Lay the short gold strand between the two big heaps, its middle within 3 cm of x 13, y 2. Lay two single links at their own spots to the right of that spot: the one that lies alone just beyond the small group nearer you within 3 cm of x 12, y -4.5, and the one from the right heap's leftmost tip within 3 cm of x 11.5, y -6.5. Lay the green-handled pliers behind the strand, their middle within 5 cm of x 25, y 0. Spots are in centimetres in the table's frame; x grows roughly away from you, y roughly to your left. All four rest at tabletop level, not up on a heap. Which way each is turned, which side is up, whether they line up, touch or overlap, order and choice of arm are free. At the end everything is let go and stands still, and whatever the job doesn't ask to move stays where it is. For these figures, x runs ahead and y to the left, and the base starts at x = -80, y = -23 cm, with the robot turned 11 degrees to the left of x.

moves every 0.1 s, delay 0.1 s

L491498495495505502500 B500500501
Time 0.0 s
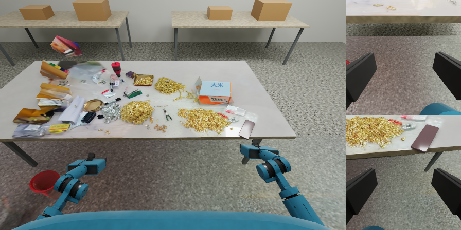C545 R610695383502568573600503495072e613654252 L401707369501569573600499500072e390655240 E500545

L485495490490511505500
R499499501 L480493488485517507500
R499499500 L478492488482520508500
L475492489482520510500
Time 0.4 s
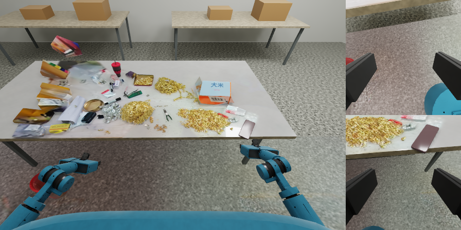C545 R610695383502568573600503495072e613654252 L393706364507582557598504481072e373650248 E500545

L479492490482520509500
L478492490482520509500
L478492490482519509500
L478492490482519508500
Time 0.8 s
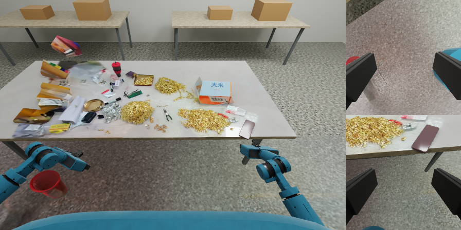C545 R610695383502568573600503495072e613654252 L384702359509595528587507450072e352635266 E500545

L476492490482520508500
L478493491486515507500
L482494493491511505500
L492497496496506503500
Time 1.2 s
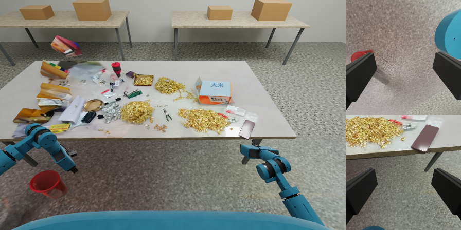C545 R610695382502568573600503495072e613654252 L374699354502600503570501429072e347624281 E500545

hold
L502502500
L502502500
L502501500
hold
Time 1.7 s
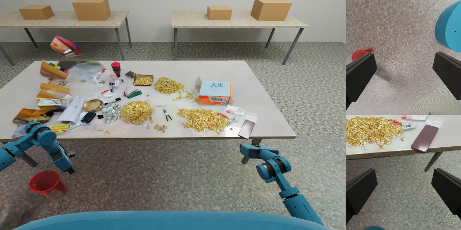C545 R610695383502568573600503495072e613654252 L372699353500600500568500427072e346622283 E500545

hold
B505501495
B510503490
B514504486
B517505485
B518505483
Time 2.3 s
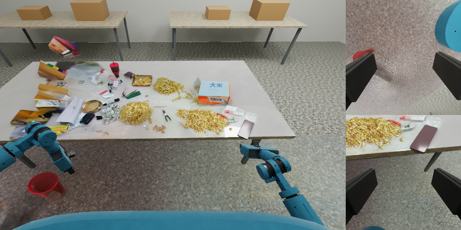C544 R609689384502568573600503494072e611648253 L371693355500600500568500426072e344616285 E500545

B518505483
B519505483
B519505483
B519505483
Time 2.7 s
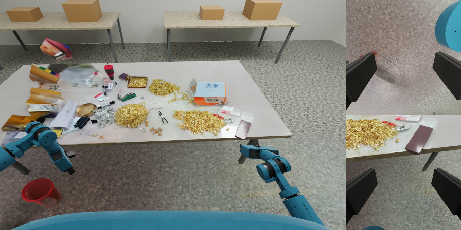C545 R607695384502568573600503494072e609654254 L369699356500600500568500426072e342622286 E500545

B519505482
B518505482
B518505482
B518505482
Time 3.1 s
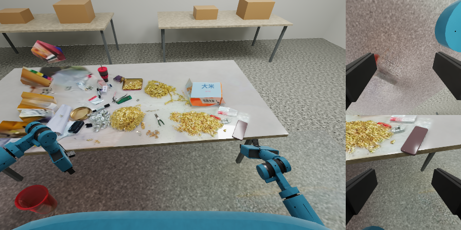C545 R606695381502568573600503494072e607654251 L367699353500600500567500426072e341622283 E500545

B518505482
B518505483
B518505483
B518505483
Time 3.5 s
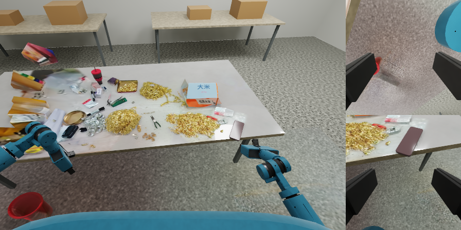C545 R606694384502568573600503494072e609653254 L368698355500600500568500426072e342621285 E500545

B519505483
B519506482
B519506482
B519506482
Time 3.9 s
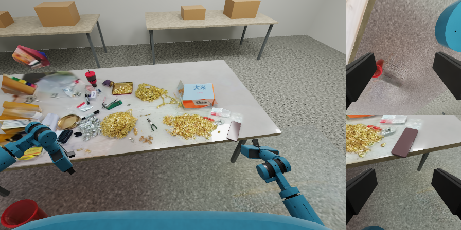C545 R607696385501568573600503495072e611655255 L369700354500600500569500427072e344623283 E500545

B518505482
B518505483
B518505483
B518505483
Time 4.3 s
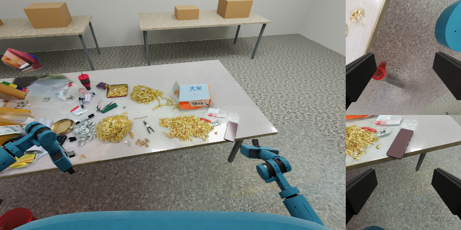C544 R605693388501568573600503495072e608653257 L367698357500600500568500427072e341621286 E500545

B518505482
B518505482
B518505482
B518505482
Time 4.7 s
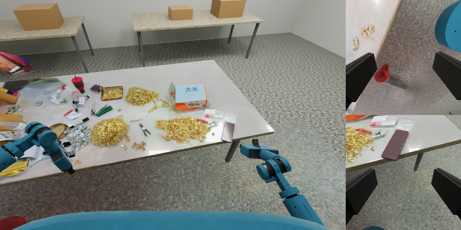C545 R608692383502568573600503494072e609651253 L370696356500600500567500426072e343620286 E500545

B519506483
B519506483
B519506483
B518505483
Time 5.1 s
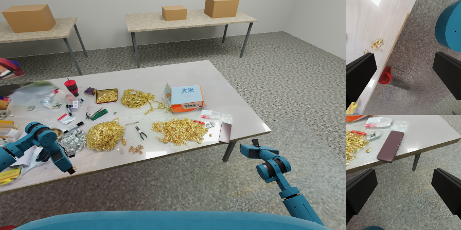C546 R608696378503568573600503493072e609655247 L370700352500600500567500426072e343623282 E500545

B518505482
B518505482
B518505482
B518505482
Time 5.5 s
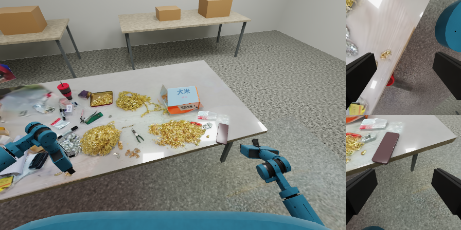C545 R607693381502568573600503494072e610652251 L369697352500600500568500427072e343620281 E500545

B518505483
B519505483
B519505483
B519504483
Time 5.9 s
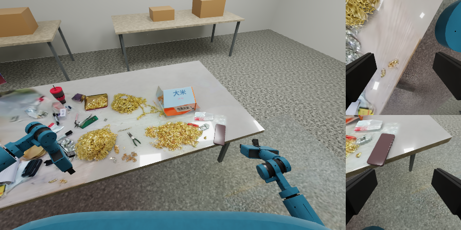C545 R608693385502568573600503495072e610652255 L370697356500600500568500427072e344620285 E500545

B519504482
B519504482
B519504482
B519504482
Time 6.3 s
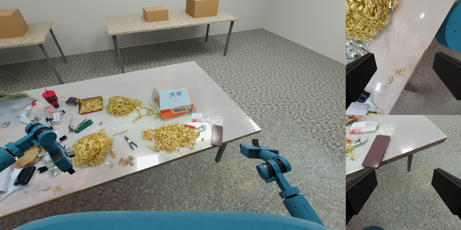C545 R606692384502568573600503495072e609651254 L368696354500600500568500427072e343619283 E500545

B518504483
B518503483
B518503483
B519503482
